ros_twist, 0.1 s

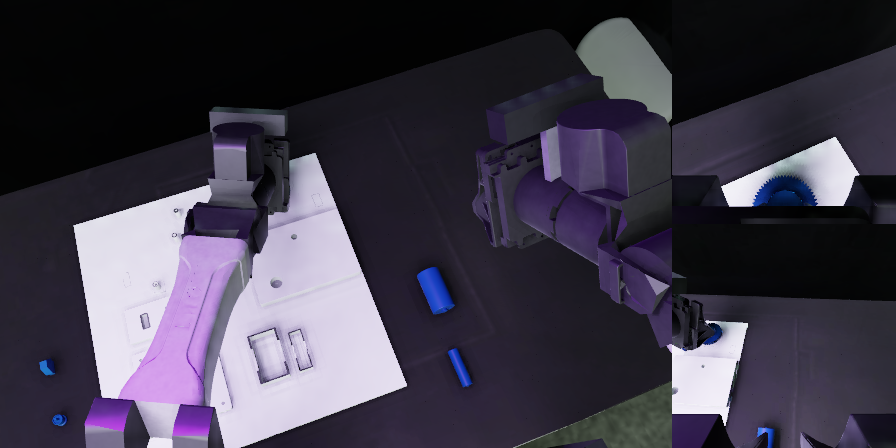R 340 -248 230, 76 1 -65, 0 -100 0, 28. L 566 -50 38, 68 -36 -63, -46 -89 1, 30. Camera 157 10 761, 39 -16 -91, -40 -92 -1

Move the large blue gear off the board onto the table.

right_twist: {linear: {x: 0.000, y: 0.000, z: 0.000}, angular: {x: 0.00, y: 0.00, z: 0.00}}
right_gripper: {position: 0.028}
left_twist: {linear: {x: -0.003, y: 0.032, z: 0.185}, angular: {x: -0.08, y: -0.12, z: 0.04}}
left_gripper: {position: 0.000}
